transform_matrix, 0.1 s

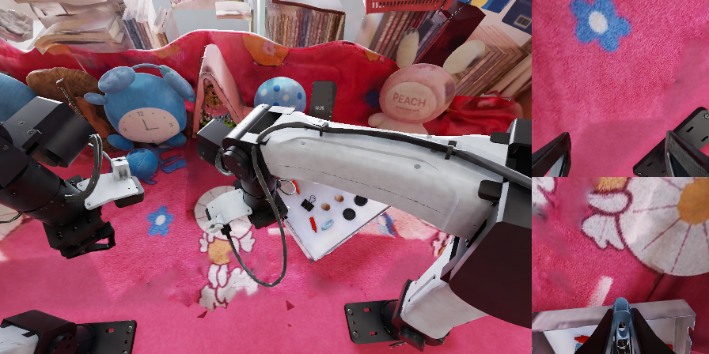R 211 -44 84, -2 -4 -100, 92 39 -4, 13. L 181 247 134, -2 0 -100, -82 -57 1, 69. Camera 35 -26 547, 50 -7 -86, -7 -100 4
right matrix: -0.394 0.919 -0.023 0.211 0.919 0.393 -0.037 -0.044 -0.025 -0.036 -0.999 0.084; gripper: 0.013
left matrix: 0.571 -0.821 -0.017 0.181 -0.821 -0.571 0.003 0.247 -0.013 0.012 -1.000 0.134; gripper: 0.069

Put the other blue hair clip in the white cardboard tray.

right matrix: -0.441 0.897 0.000 0.234 0.897 0.441 -0.013 -0.075 -0.011 -0.006 -1.000 0.096; gripper: 0.000
left matrix: 0.572 -0.820 -0.017 0.182 -0.820 -0.572 0.002 0.246 -0.012 0.013 -1.000 0.134; gripper: 0.070
